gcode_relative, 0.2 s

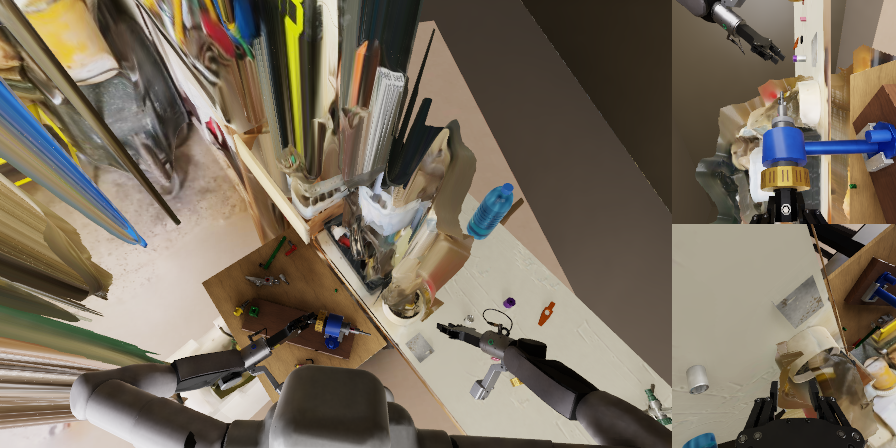R 314 -294 103, 45 49 -75, -15 87 47, 35. L 318 87 99, 58 -81 -1, -1 1 -100, 24. Camera 37 12 1202, 47 2 -88, 5 -100 1

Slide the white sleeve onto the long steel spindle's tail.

T1 G91 G1 X1.9 Y-9.2 Z-3.4 A-2.9 B-0.2 C-0.4 S34.9
T2 G91 G1 X-0.1 Y-0.2 Z0.3 A0.0 B0.0 C0.0 S0.0
